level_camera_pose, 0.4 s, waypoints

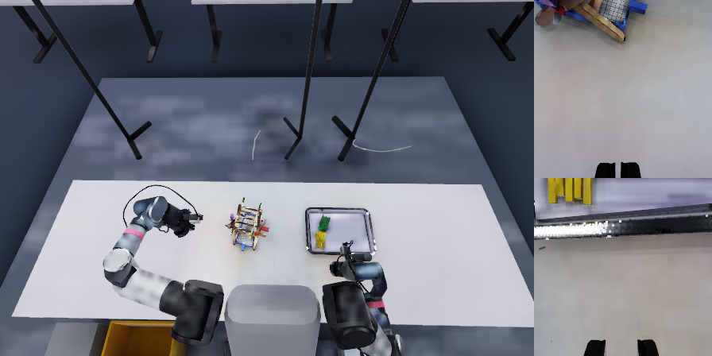R 315 1335 318, -22 94 25, 97 24 -4, 17. L -353 1183 468, 42 91 0, -1 0 -100, 0. Camera 1400, -1 85 53, 100 1 0
R579834330478594525597524496017 L412796367542591500499500400000

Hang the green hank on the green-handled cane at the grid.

R603829304504599517597500477016
